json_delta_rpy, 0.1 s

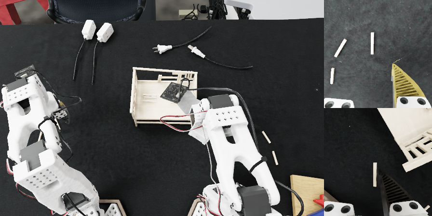R 165 -98 69, 7 1 -100, 81 -58 5, 2. L 198 210 46, 0 0 -100, 53 -85 0, 17. Camera -10 -7 545, 43 -1 -90, -1 -100 0

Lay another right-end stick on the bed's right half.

{"right": {"position": {"x": 0.4, "y": 2.8, "z": 1.3}, "rotation": {"roll": 0.0, "pitch": -0.4, "yaw": 2.2}, "grip": 0.00}, "left": {"position": {"x": 3.5, "y": 4.1, "z": -3.7}, "rotation": {"roll": -0.1, "pitch": 0.1, "yaw": -1.2}, "grip": 0.16}}
